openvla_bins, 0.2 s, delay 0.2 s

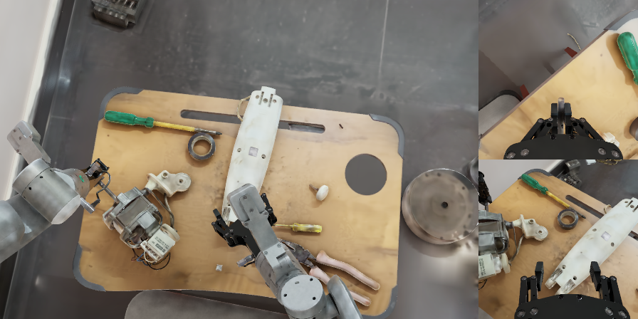R -4 81 1099, -39 -50 77, 86 -49 12, 60. L -265 36 1206, 5 -5 100, 68 -73 -7, 7. Camera 1222, 0 -25 -97

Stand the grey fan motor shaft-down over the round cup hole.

121 134 128 132 117 126 219 129 128 128 128 128 128 92
